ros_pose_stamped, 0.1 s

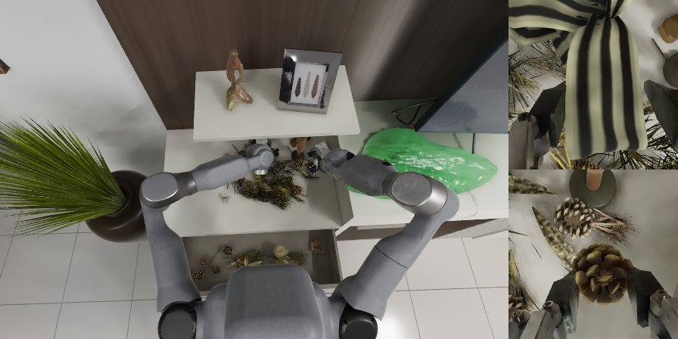R 581 -248 90, 36 10 -93, 49 -87 9, 39. L 645 -44 138, 52 -14 -84, -8 -99 11, 60. Camera 64 25 1258, 40 -1 -91, -3 -100 -1
right_pose: {position: {x: 0.5813, y: -0.2480, z: 0.0899}, orientation: {x: -0.948, y: -0.255, z: -0.188, w: 0.002}}
right_gripper: {position: 0.0388}
left_pose: {position: {x: 0.6455, y: -0.0439, z: 0.1384}, orientation: {x: 0.959, y: -0.022, z: 0.274, w: 0.065}}
left_gripper: {position: 0.0604}

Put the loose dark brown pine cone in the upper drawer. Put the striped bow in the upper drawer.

right_pose: {position: {x: 0.5816, y: -0.2500, z: 0.0909}, orientation: {x: -0.948, y: -0.255, z: -0.188, w: 0.000}}
right_gripper: {position: 0.0000}
left_gripper: {position: 0.0199}
